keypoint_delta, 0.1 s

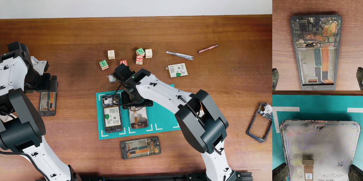R 15 884 274, -1 100 2, 99 1 12, 72. L -359 849 319, 1 100 0, 100 0 5, 91. Camera 907, 1 94 35, 100 -1 0

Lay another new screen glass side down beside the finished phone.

R504507499512500499491498496 L500500500504500500495500500
